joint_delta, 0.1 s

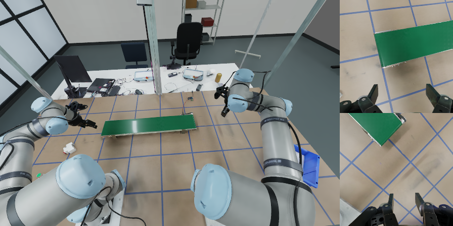R joints 64 -106 108 -101 -91 -73, 429 -442 333, 12 -9 -99, 72 -68 15, 44. L joints -52 -76 -118 -74 73 50, 436 447 260, 22 -20 -96, -23 -96 15, 88. Camera -74 -61 971, 64 -3 -77, -7 -100 -2

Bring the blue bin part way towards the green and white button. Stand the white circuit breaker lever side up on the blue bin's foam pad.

R364508533483475153499 L662438488483416801500
